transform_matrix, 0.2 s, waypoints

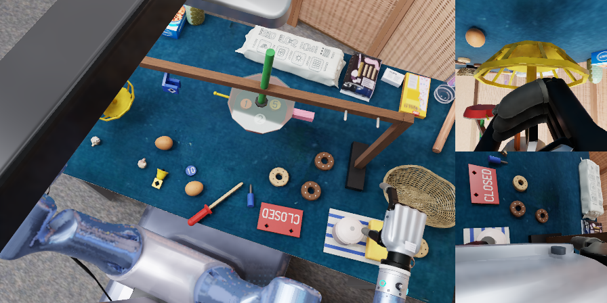R 305 -392 225, 40 50 -77, 88 2 47, 99, tips -22 47 137, -29 165 135, -29 83 76, -47 87 73, -63 88 64. L 382 383 151, 58 -70 -43, 76 65 -3, 14, tips 32 90 131, 37 124 129, 36 85 76, 53 87 71, 70 91 66. Camera 21 -129 1083, 32 13 -94, 36 -93 0
right matrix: -0.249 0.881 0.402 0.305 0.865 0.016 0.501 -0.392 0.435 0.473 -0.766 0.225; gripper: 0.099; thumb: -0.022 0.047 0.137; index: -0.029 0.165 0.135; middle: -0.029 0.083 0.076; ring: -0.047 0.087 0.073; little: -0.063 0.088 0.064
left matrix: -0.296 0.763 0.575 0.382 0.314 0.646 -0.696 0.383 -0.902 -0.026 -0.431 0.151; gripper: 0.014; thumb: 0.032 0.090 0.131; index: 0.037 0.124 0.129; middle: 0.036 0.085 0.076; ring: 0.053 0.087 0.071; little: 0.070 0.091 0.066

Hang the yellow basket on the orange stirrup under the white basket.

left matrix: -0.296 0.764 0.573 0.401 0.315 0.644 -0.697 0.351 -0.902 -0.025 -0.431 0.152; gripper: 0.000
